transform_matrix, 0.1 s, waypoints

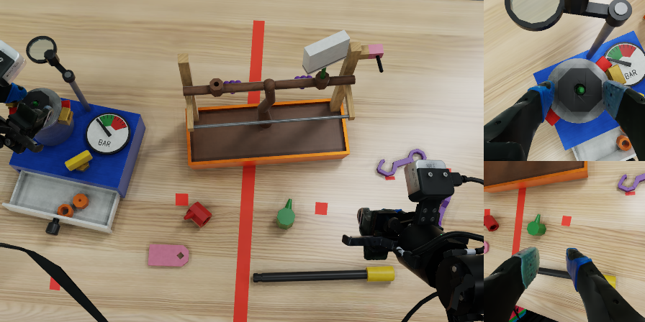R 253 -173 150, 53 36 -77, 14 -93 -34, 22. L 389 295 141, 54 -35 -77, -54 -84 0, 44. Camera 54 -15 910, 33 2 -94, 6 -100 0
right matrix: 0.837 0.138 0.529 0.253 -0.075 -0.929 0.362 -0.173 0.542 -0.343 -0.767 0.150; gripper: 0.022
left matrix: 0.643 -0.541 0.541 0.389 -0.415 -0.841 -0.348 0.295 0.644 0.000 -0.765 0.141; gripper: 0.044

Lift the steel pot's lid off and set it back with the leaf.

right matrix: 0.837 0.140 0.530 0.253 -0.076 -0.928 0.364 -0.173 0.542 -0.345 -0.766 0.150
left matrix: 0.669 -0.485 0.564 0.389 -0.370 -0.875 -0.313 0.295 0.645 0.000 -0.765 0.141; gripper: 0.050
